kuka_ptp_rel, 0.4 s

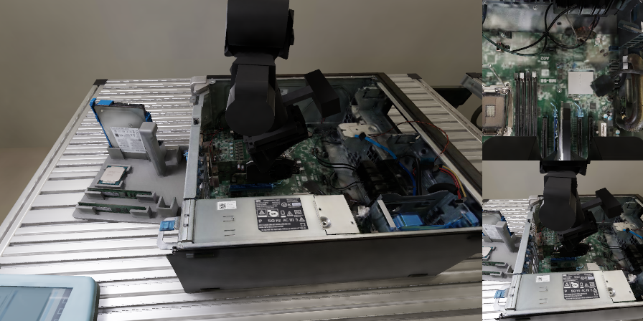R joints 18 138 135 -88 -22 -100, 438 162 106, -13 35 -93, 89 46 5, 12. Camera 747 245 451, -64 -26 -73, -39 92 2

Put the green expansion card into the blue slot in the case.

PTP_REL {A1 -0.14, A2 0.52, A3 0.89, A4 -0.39, A5 -0.05, A6 -0.14}
GRIP(0.0)
